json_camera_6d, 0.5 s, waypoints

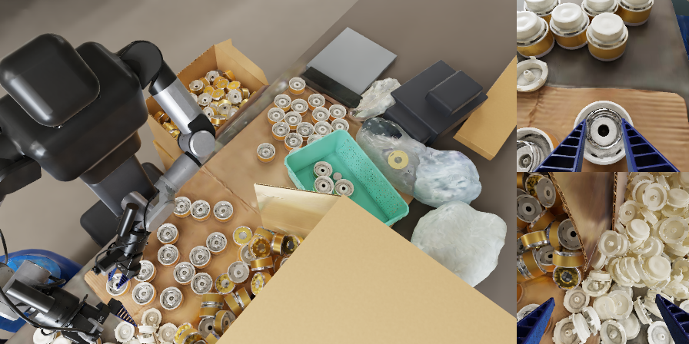R -353 445 981, 70 60 38, -45 79 -42, 103. L -456 351 1203, -45 84 30, -80 -53 27, 38. Camera 1288, 0 -45 -89
{"right": {"position": [-0.353, 0.445, 0.981], "rotation": [0.547, -0.122, -0.828, -0.453, 0.789, -0.416], "gripper": 0.103}, "left": {"position": [-0.456, 0.351, 1.203], "rotation": [-0.386, 0.114, -0.915, -0.803, -0.529, 0.273], "gripper": 0.038}}

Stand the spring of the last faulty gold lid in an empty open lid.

{"right": {"position": [-0.353, 0.445, 0.981], "rotation": [0.547, -0.122, -0.828, -0.453, 0.789, -0.416], "gripper": 0.103}, "left": {"position": [-0.456, 0.325, 1.149], "rotation": [-0.387, 0.107, -0.916, -0.802, -0.529, 0.277], "gripper": 0.000}}
